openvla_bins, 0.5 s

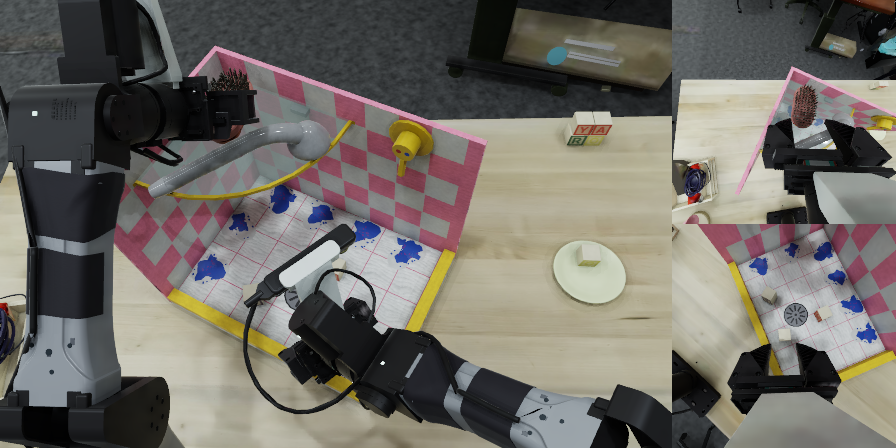R -33 161 798, -36 -1 93, 77 -57 29, 52. L -160 -147 664, 22 -25 94, 98 1 -22, 73. Camera 843, -7 -49 -87

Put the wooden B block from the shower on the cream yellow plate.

128 128 131 128 130 128 145 128 128 128 128 128 128 198
